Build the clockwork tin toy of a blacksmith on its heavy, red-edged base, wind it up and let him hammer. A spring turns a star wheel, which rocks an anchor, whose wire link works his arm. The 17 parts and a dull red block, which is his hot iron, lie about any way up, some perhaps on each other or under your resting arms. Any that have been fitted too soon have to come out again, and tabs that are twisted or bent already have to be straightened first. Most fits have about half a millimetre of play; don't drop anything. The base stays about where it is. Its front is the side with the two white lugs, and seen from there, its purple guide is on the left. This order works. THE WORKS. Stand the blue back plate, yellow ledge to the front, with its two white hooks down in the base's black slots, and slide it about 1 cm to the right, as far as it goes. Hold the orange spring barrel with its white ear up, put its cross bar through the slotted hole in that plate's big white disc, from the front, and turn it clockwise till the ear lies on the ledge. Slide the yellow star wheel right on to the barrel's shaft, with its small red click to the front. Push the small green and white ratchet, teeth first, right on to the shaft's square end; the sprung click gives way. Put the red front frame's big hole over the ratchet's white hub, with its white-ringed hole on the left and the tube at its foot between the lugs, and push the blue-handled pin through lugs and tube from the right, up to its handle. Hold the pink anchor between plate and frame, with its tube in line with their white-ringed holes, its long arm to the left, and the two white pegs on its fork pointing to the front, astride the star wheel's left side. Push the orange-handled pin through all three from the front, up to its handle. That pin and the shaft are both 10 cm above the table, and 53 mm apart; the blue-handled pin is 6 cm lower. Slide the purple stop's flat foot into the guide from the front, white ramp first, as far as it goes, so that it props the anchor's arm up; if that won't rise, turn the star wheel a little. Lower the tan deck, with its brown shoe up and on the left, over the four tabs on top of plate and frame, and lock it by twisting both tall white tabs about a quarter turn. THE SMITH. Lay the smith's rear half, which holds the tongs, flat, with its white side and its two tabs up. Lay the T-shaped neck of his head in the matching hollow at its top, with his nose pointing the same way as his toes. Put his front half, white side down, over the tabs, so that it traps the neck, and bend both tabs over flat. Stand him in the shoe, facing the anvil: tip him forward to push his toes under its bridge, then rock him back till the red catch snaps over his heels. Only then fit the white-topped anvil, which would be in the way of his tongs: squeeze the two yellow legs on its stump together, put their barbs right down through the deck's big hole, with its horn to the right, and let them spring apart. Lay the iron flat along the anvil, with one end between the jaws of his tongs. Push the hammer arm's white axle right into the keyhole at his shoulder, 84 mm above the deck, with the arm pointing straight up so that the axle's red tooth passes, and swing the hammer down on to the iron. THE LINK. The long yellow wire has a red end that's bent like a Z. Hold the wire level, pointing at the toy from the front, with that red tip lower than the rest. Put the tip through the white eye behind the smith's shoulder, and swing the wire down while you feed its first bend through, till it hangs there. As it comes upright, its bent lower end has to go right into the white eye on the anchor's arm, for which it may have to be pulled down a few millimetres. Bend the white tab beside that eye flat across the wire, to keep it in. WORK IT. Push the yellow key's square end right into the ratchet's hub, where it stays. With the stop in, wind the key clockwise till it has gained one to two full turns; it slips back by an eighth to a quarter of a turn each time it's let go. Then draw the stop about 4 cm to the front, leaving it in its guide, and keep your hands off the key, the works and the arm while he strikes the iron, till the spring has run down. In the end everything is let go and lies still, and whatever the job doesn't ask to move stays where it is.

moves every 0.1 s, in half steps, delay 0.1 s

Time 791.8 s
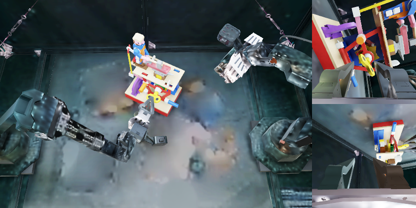C563 R552684379451577542438503422037 L499718365544503590526404491040

L493490482
L497490486
L499492493
L500492494
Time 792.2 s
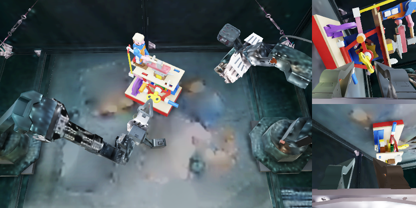C563 R552684379451577542438503422037 L499718363544503590526404491040

L500492494
L500492494
L500492494
L500494497
hold
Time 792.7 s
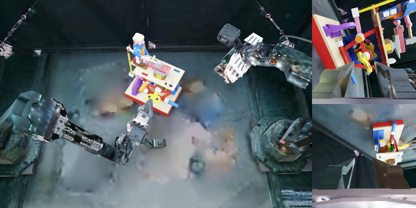C563 R552684379451577542438503422037 L499717362544503590525404491040

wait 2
L482494476497500494500
L464490454496500490500
L464488446496502490500
L455482452492502486500
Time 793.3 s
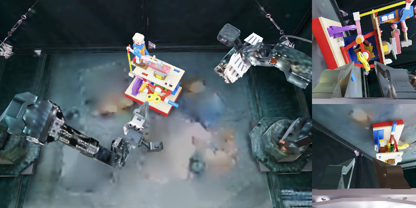C563 R552684379451577542438503422037 L495716357544503590521403493040

L444478460489500480500
L435472460487498476500
L431476461487498476500
L428476464487500476500
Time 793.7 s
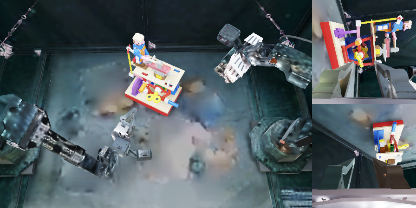C563 R552684379451577542438503422037 L486711349545503589507400500040

L430478468489500477500
L427478477487498473500
L422480481485498467500
L448490490490500479500
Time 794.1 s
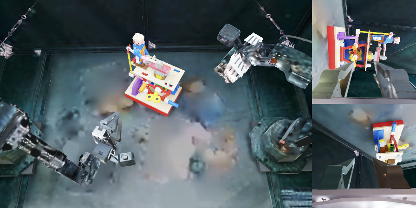C563 R552684379451577542438503422037 L473706344545503589489401509040

L470500501490500479500
L483508514489498472500
L496514524486498466500
L510520530485500465500
